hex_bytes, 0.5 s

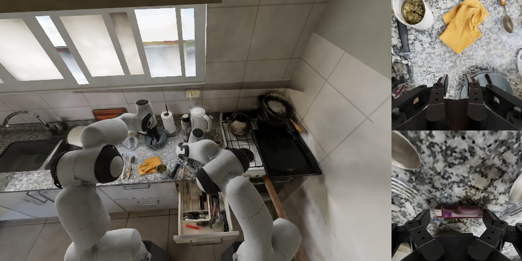R -57 1053 732, -16 95 27, -86 0 -51, 85. L -308 879 707, 0 100 0, -94 0 35, 29. Camera 1268, -2 75 67, 100 3 0

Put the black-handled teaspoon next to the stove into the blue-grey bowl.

7E58027B1800800800001800800800800800800A79
